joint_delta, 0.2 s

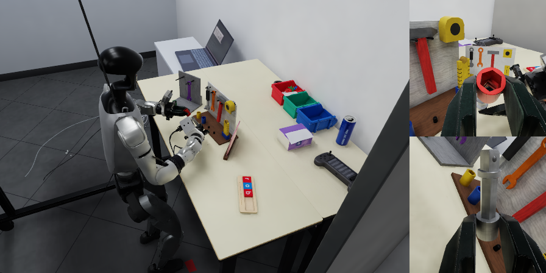R joints -23 -16 22 3 -15 -11 35, 310 39 77, 46 87 -17, 76 -28 59, 19. L joints 4 49 -21 -35 -41 -4 0, 269 75 143, 78 -62 6, -62 -78 4, 22. Camera -80 -961 913, 30 71 -64, 92 -39 0

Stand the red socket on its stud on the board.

R500500500500500499501481 L503499505496500498507478
